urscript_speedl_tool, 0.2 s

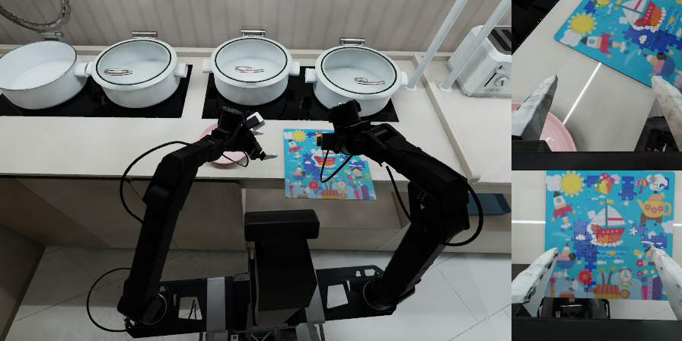R 236 632 516, 1 76 65, 100 0 -2, 99. L 43 717 573, 76 52 39, 46 0 -89, 98. Camera 809, 0 84 55, 100 0 0

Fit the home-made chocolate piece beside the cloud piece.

halt
